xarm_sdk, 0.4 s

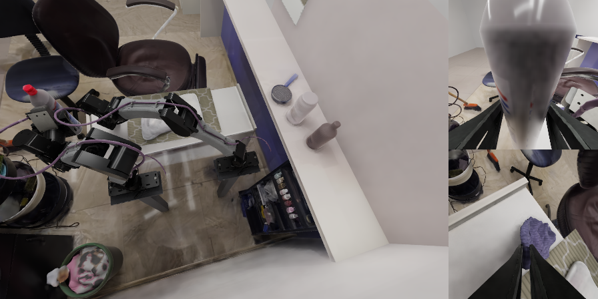R 320 302 71, 52 35 -78, 78 -57 26, 9. L 264 430 208, 98 10 -16, 10 -99 1, 53. Camera -255 7 888, 35 -20 -91, -25 -96 12
right.set_servo_cartesian([320.0, 301.9, 71.0, 161.5, -34.5, 64.7])
right.set_gripper_position(81)
left.set_servo_cartesian([263.9, 430.3, 208.5, 175.0, -80.9, 10.7])
left.set_gripper_position(498)

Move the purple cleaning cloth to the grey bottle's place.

right.set_servo_cartesian([328.7, 292.7, 153.6, 159.9, -37.8, 66.4])
right.set_gripper_position(0)
left.set_servo_cartesian([263.9, 430.6, 208.4, 175.0, -80.9, 10.8])
left.set_gripper_position(121)
